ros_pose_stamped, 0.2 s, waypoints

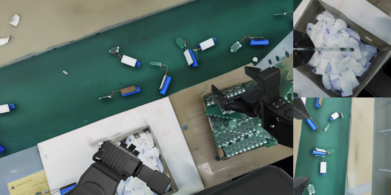R 368 -213 211, 79 16 -60, 17 -98 -3, 108. L 239 139 121, 1 0 -100, -62 78 -1, 6. Camera 192 94 1030, 22 -8 -97, -33 -94 0
right_pose: {position: {x: 0.3680, y: -0.2130, z: 0.2107}, orientation: {x: -0.891, y: -0.071, z: -0.446, w: 0.053}}
right_gripper: {position: 0.1080}
left_pose: {position: {x: 0.2388, y: 0.1393, z: 0.1214}, orientation: {x: -0.331, y: 0.944, z: -0.003, w: 0.005}}
left_gripper: {position: 0.0064}

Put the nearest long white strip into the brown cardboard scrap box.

left_pose: {position: {x: 0.2217, y: 0.1217, z: 0.1152}, orientation: {x: -0.324, y: 0.946, z: -0.004, w: -0.001}}
left_gripper: {position: 0.0000}
